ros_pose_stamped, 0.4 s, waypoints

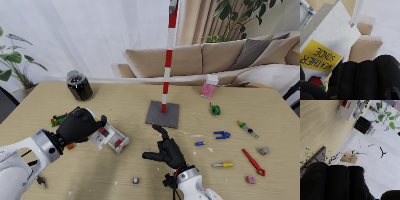R 385 -6 117, 27 96 7, -95 26 20, 97, tips -39 -76 210, -22 -215 207, -4 -128 129, 4 -129 100, 23 -132 101. L 431 209 206, 49 13 -86, 72 -62 31, 70, tips -43 111 201, -23 200 197, -21 139 96, -6 135 87, 10 128 81. Camera 161 -12 621, 68 1 -74, 0 -100 -1
right_pose: {position: {x: 0.3847, y: -0.0058, z: 0.1168}, orientation: {x: -0.353, y: 0.583, z: 0.497, w: 0.537}}
right_gripper: {position: 0.0970}
right_thumb: {thumb_x: -0.0387, thumb_y: -0.0760, thumb_z: 0.2095}
right_index: {index_x: -0.0219, index_y: -0.2152, index_z: 0.2071}
right_middle: {middle_x: -0.0041, middle_y: -0.1282, middle_z: 0.1286}
right_ring: {ring_x: 0.0044, ring_y: -0.1286, ring_z: 0.1002}
right_little: {little_x: 0.0234, little_y: -0.1318, little_z: 0.1012}
left_pose: {position: {x: 0.4307, y: 0.2087, z: 0.2062}, orientation: {x: 0.863, y: 0.432, z: 0.257, w: 0.053}}
left_gripper: {position: 0.0695}
left_thumb: {thumb_x: -0.0434, thumb_y: 0.1106, thumb_z: 0.2008}
left_index: {index_x: -0.0232, index_y: 0.1999, index_z: 0.1968}
left_middle: {middle_x: -0.0207, middle_y: 0.1386, middle_z: 0.0961}
left_ring: {ring_x: -0.0059, ring_y: 0.1350, ring_z: 0.0868}
left_little: {little_x: 0.0104, little_y: 0.1278, little_z: 0.0807}

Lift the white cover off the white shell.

left_pose: {position: {x: 0.3874, y: 0.2675, z: 0.2220}, orientation: {x: 0.824, y: 0.477, z: 0.304, w: 0.026}}
left_gripper: {position: 0.0263}
left_thumb: {thumb_x: -0.0440, thumb_y: 0.1112, thumb_z: 0.2007}
left_index: {index_x: -0.0236, index_y: 0.2004, index_z: 0.1968}
